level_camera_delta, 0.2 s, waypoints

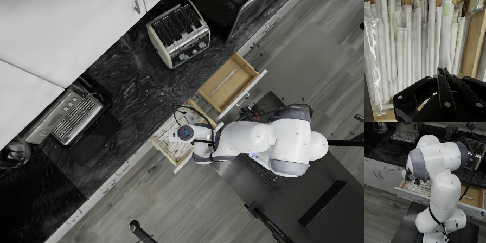R 24 1274 32, 2 100 -2, 73 -3 -68, 4. Camera 1239, 0 100 9, 100 0 0

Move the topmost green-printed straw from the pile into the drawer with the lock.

R502496500500499501496
